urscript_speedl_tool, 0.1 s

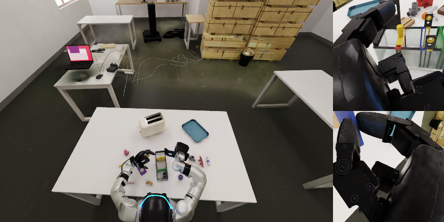R 69 909 423, -18 98 10, 16 -7 98, 4, tips 7 81 126, 6 92 123, -40 44 61. L -115 949 376, 87 -19 -45, -42 17 -89, 88, tips -10 -32 131, -11 -137 134, -41 -42 56. Camera 1088, 0 74 67, 100 0 0

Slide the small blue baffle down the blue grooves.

speedl(in_tool([0.151, -0.073, 0.105, 0.10, 0.09, -0.53]), a=5) # right
rq_move(255) # right
set_thumb([0.000, 0.000, 0.000]) # right
set_index([0.000, 0.000, 0.000]) # right
set_middle([0.000, 0.000, 0.000]) # right
speedl(in_tool([0.000, 0.000, 0.000, 0.00, 0.00, 0.00]), a=5) # left
rq_move(0) # left
set_thumb([0.000, 0.000, 0.000]) # left
set_index([0.000, 0.000, 0.000]) # left
set_middle([0.000, 0.000, 0.000]) # left
